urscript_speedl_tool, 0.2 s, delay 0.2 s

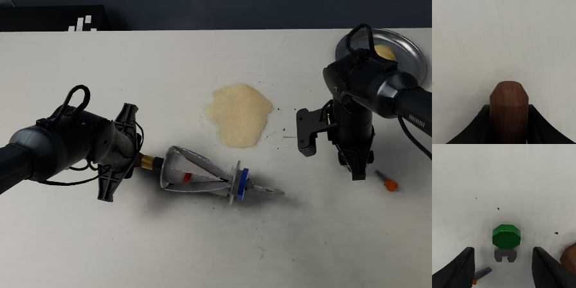R 254 607 322, 31 95 -5, 8 3 100, 46. L -158 604 313, 5 94 32, 23 -33 92, 28. Camera 640, 0 87 49, 100 0 0

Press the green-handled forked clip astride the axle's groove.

speedl(in_tool([0.004, 0.003, 0.018, 0.00, 0.00, 0.00]), a=5) # right
rq_move(138) # right
speedl(in_tool([0.000, 0.000, 0.000, 0.00, 0.00, 0.00]), a=5) # left
rq_move(254) # left
